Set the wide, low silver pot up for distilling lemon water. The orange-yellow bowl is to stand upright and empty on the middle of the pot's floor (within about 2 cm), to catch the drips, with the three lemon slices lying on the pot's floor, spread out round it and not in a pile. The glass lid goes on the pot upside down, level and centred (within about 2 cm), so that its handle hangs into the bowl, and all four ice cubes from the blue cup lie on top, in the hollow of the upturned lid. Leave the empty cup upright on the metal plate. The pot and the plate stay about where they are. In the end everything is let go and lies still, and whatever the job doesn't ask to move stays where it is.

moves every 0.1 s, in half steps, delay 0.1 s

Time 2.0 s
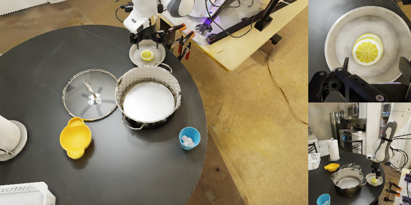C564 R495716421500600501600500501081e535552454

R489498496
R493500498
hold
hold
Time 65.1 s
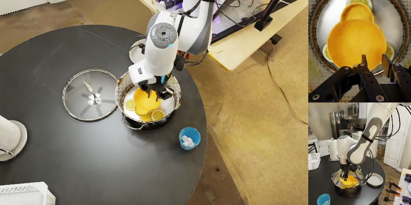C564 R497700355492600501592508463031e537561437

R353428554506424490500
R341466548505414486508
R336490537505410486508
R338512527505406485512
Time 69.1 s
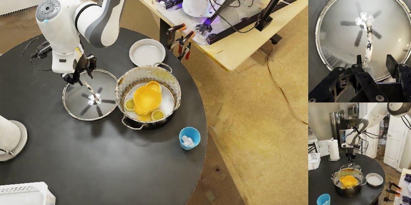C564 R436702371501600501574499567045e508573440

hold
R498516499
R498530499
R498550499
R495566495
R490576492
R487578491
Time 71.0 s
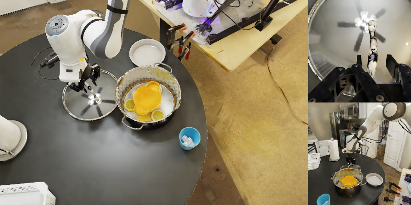C564 R436717371501600500575500567045e504581437

hold
hold
R501496504
R503496503
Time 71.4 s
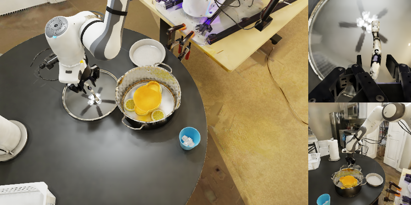C564 R435717371501600500574500567045e503581436

R503496503
R503496503
R503496503
R503496503
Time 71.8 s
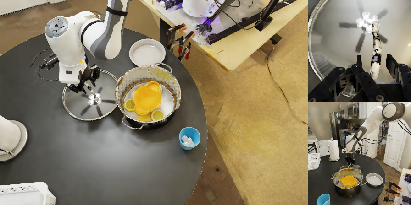C564 R435717371500600500574500567045e503581436

R503496503
R503496503
R503496503
R503496503
R503498503
R505498503
R505500503
R505500503
R502500501500500500460
R502500501500500500460
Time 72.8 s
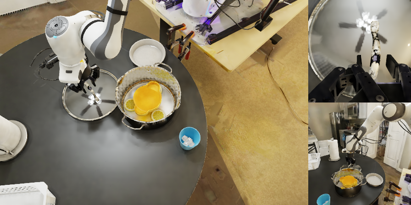C564 R435717371500600500574500567042e504581436

R500500500500500500460
R500500500500500500468
R500500500500500500479
R500500500500500500485
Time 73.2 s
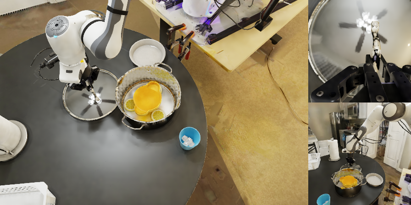C564 R435717371500600500574500567016e504581437

R500500500500500500485
R500500500500500500485
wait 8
R492490502
R484478502
R466448506500502500490
R447416509500506500490
R448368506500524502490
R455328502500542502490
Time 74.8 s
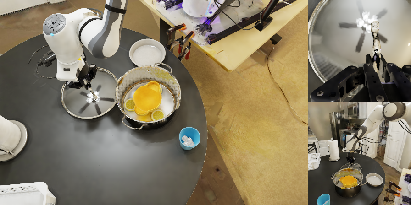C564 R431712373500600501577500564016e505578438

R481306496500558502490
R506298490499568502490
R548324484499574502490
R583352478499578502490
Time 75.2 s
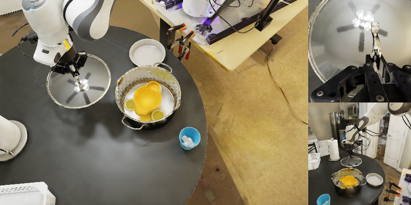C564 R428687373497600503593502537016e512570442

R626400478496578501490
R655436479496576501490
R671460484496574501490
R673472485497574503490
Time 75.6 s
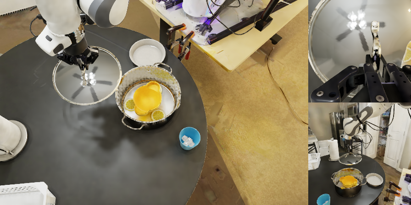C564 R448678369497600505600503498016e524561445

R667472485496572507490
R659472485494572510490
R647470485494568510490
R638468485494564510490
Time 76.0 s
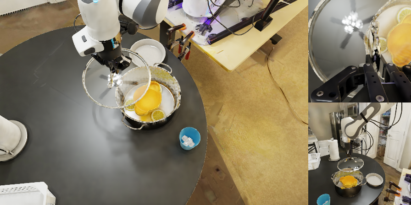C564 R474678367497600507592505462016e535555448

R612482486494552510490
R589494485494542508490
R551516488493526506490
R520534489495514505490
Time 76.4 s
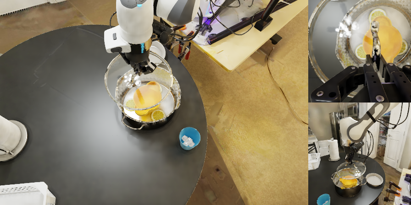C564 R492680366496600508580508441016e540553451

R497534488495506503490
R488530484495502503490
R487522479
R484514477
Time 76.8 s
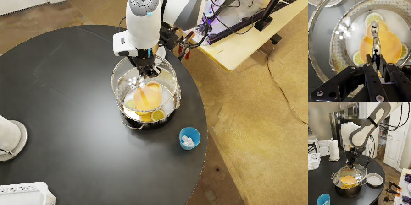C564 R493688367496600508579508439016e540553449

R484502477
R484492477
R485486479
R485486479
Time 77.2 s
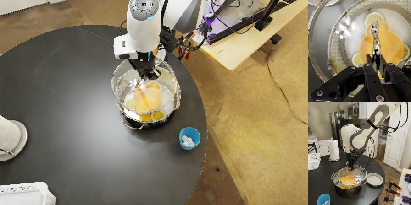C564 R493690367496600507578508439016e539554448

R485486481
R488488484
R491492490
R495496495
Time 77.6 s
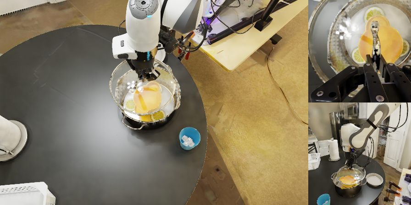C564 R491688365494600505578508438016e539554448

hold
hold
R502502501
hold
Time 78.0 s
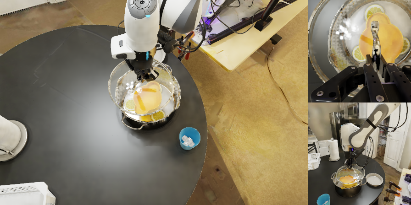C564 R491688364494600505578508438016e539554447

hold
R502498501502500500529
R502498501502500500529
R502498501502500500528
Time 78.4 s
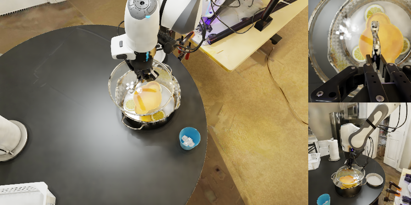C564 R490687363494600505578508438026e539554447

R506504509503500497519
R508510515503500497510
R507512513
R506510509
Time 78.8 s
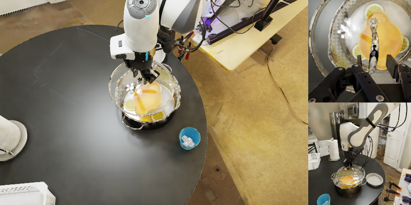C564 R491687364494600506578508438045e539554447

R506510507
R503508503
R502506501
hold
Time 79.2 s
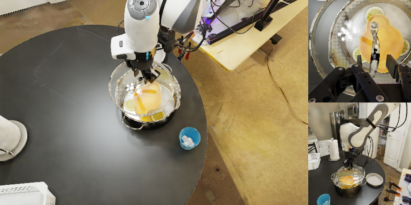C564 R491688365495600507578508439045e539554447

hold
R499502496
R499500496
R499500496
R499500496
R499500496
R499500496
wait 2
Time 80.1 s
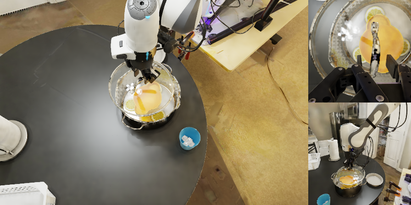C564 R491688365495600506578508438045e539554447

R500488500
R500474500
R486460518487502489500
R470448536474504477500
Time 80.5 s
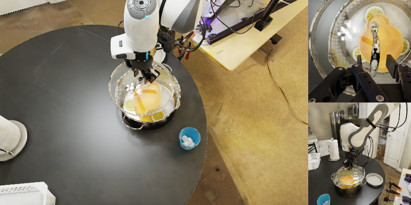C564 R491687364496600505578506438045e539554449

R447450564461506464500
R434456586450506456500
R431470597445506451500
R433482596443506450500
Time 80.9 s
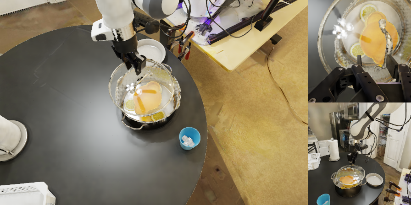C564 R481681373518597481573474437045e537552456

R443494590444504448500
R447502579444504446500
R447514564443502444500
R442524551443502442500
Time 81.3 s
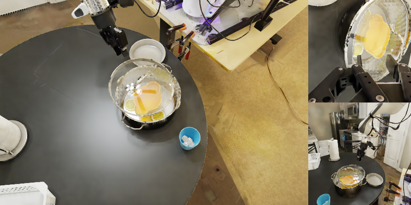C564 R472681389540579453559439447045e528554459

R445538536444500439500
R448550525444500437500
R462562511444498437500
R470570503444498437500
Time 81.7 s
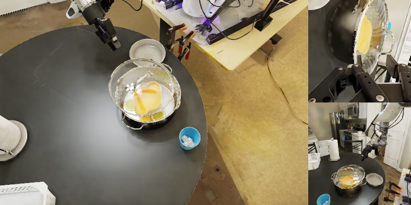C564 R466685396557548433535412468045e508566458

R478572495446496439500
R484568492449496442500
R487552491460494454500
R488536493469494464500
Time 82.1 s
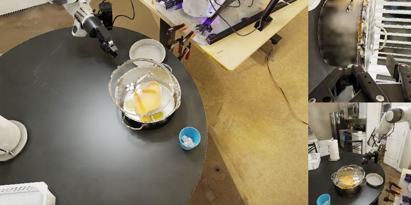C564 R465696397564513424509401492045e488586459

R490514492482492478500
R490498494490492486500
R493486496496492493500
R497482497499492494500
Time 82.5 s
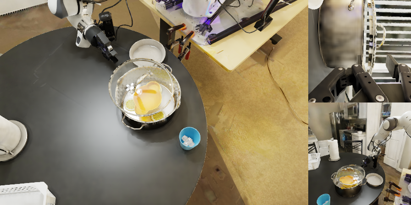C564 R463700396564502424503400499045e481597460

R500484500499492494500
R504486501500494492500
R505492503502494491500
R505500505502494493500
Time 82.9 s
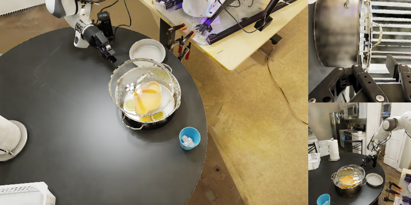C564 R463697395565500424502400501045e481598460

R505504505503496495500
R505506505
R505504505
R503502503
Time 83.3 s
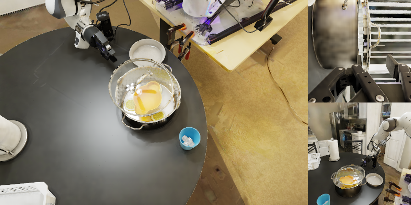C564 R463698396566499425499400500045e481599460

hold
hold
hold
hold
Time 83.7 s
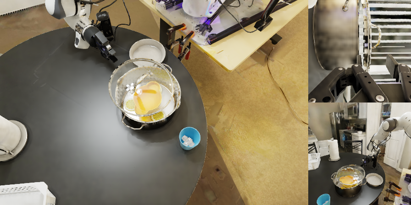C564 R463698396567499426499400500045e481599459

hold
R508500492
R517500484
R528500471
R537500458
R544502450
R547502446
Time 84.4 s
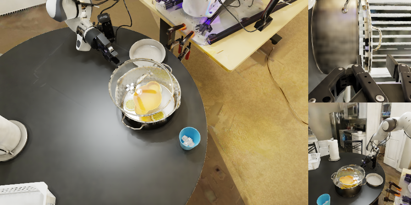C564 R468698392569498428498400500045e482599457

R530500456501508504500
R524496461501510506500
R521490466501510506500
R515482470501510506500
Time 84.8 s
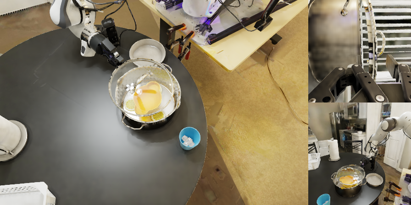C564 R472698388570498429497400500045e483598455

R514474472501510506500
R514478472501510506500
R514482472501512506500
R514488474501512506500
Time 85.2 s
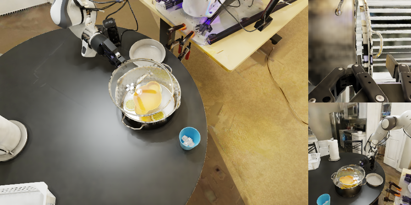C564 R474696385570498429497400500045e484596454

R514492474501510506500
R516496473501510506500
R512496474501510506500
R509498479501510506500
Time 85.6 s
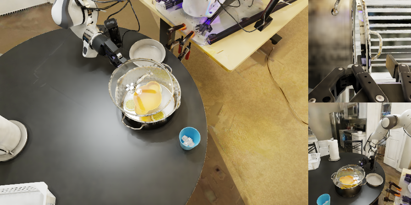C564 R476695383570498429497400500045e485594454

R504498483501510506500
R503498487501510506500
R501498487501510506500
R501498487501510506500
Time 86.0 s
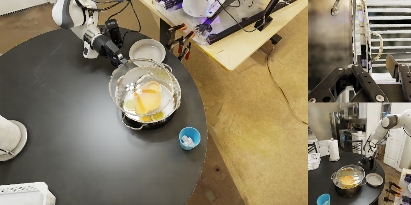C564 R476695383570499428498400500045e485593453

R502496489499508504500
R502496493499506504500
R503498497
hold
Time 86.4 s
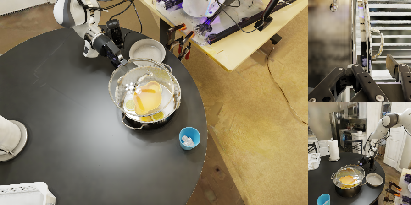C564 R476695381567500426500400499045e486592453

hold
hold
hold
hold
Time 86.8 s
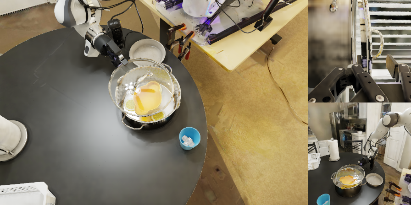C564 R477694381567501425500400500045e487591453

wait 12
R500502500500500498460
R500500500500500498460
R500500500500500498460
R500498500500500498469
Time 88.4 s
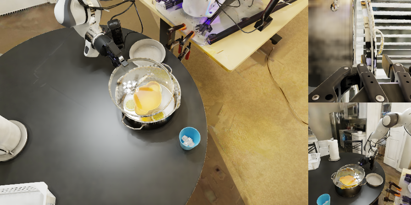C564 R476695381567500425500400500027e486591454

R500496500500500500479
R500498500500500500485
R500498500500500500485
R500498500500500500485
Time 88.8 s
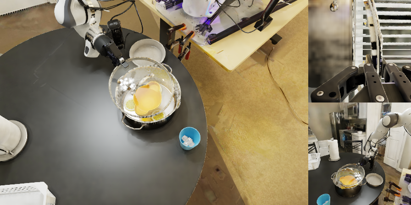C564 R477695381567500425500400500015e486592454

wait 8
R500494500497500497490
R500490500492500492490
R500486500487500487490
R501480498481500482490
R501474498476500479490
R500468498476500477490
R499458496479500480490
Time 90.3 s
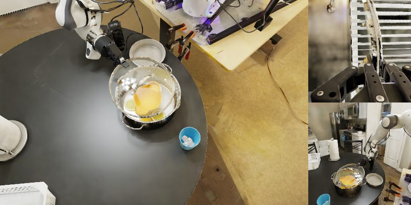C564 R477694381567491426493400506015e484595455

R497450495480500484490
R498430492485500487490
R500414490487500491490
R501396487494500493490
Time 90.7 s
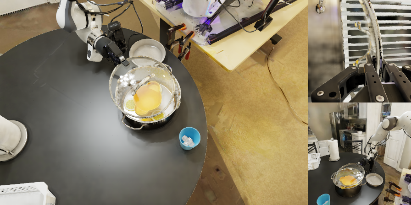C564 R478690381567483427489401513015e483596456

R506380482499500496490
R512356462510496506490
R520342448520492516490
R526340428534488529490
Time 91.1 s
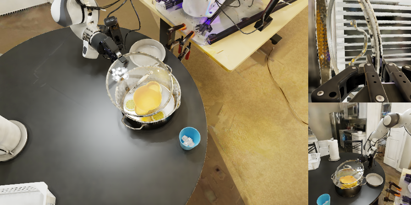C564 R475678377568487428492401510015e489587456

R534342418542486539490
R544352417546482545490
R550362426549480548490
R553378436547480548490
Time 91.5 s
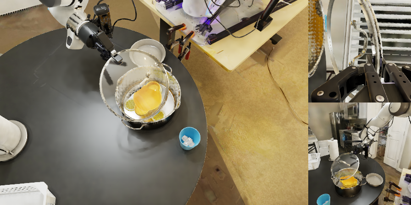C564 R476662365572514432511401492015e502571454

R548392443547482550490
R545406448543484551490
R541416447541484552490
R541426447540484554490
